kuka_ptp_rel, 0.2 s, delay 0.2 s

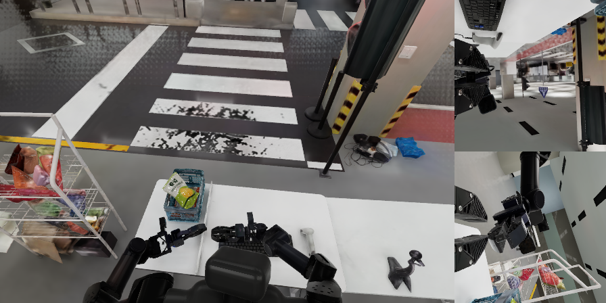R joints -38 -26 68 -72 -54 -9 54, 379 110 226, -10 99 -1, 95 10 -28, 17. L joints 0 47 -11 -86 108 55 -34, 400 168 245, 45 -90 2, -5 0 100, 15. Camera -101 31 1332, 69 3 -72, 6 -100 2

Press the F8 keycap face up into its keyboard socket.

R: PTP_REL {A1 -0.18, A2 1.45, A3 -0.04, A4 1.88, A5 2.54, A6 -3.67, A7 -0.22}
R: GRIP(18.4)
L: PTP_REL {A1 -0.02, A2 0.02, A3 -0.55, A4 0.38, A5 5.23, A6 1.52, A7 5.52}
L: GRIP(0.0)
